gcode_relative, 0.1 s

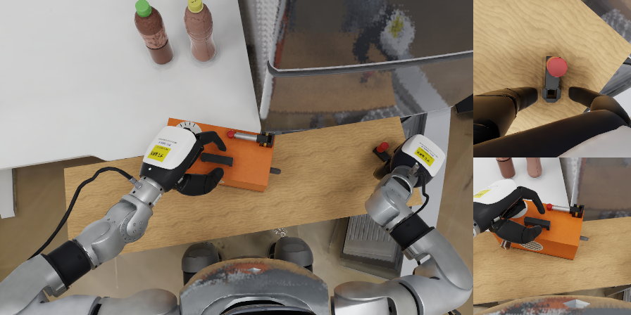R 279 -366 22, 19 6 -98, 67 -74 9, 39, tips -19 96 190, -19 148 198, -18 100 111, -38 101 108, -57 106 101. L 271 48 156, 1 -78 -63, 96 -16 21, 34, tips 10 97 191, 12 147 197, 12 102 112, 31 108 109, 50 113 101. Camera 117 22 891, 21 -1 -98, -5 -100 0

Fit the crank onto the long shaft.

T1 G91 G1 X-0.2 Y0.3 Z-2.3 A0.0 B0.0 C0.0 S46.9
T2 G91 G1 X0.0 Y0.0 Z0.0 A0.0 B0.0 C0.0 S39.7
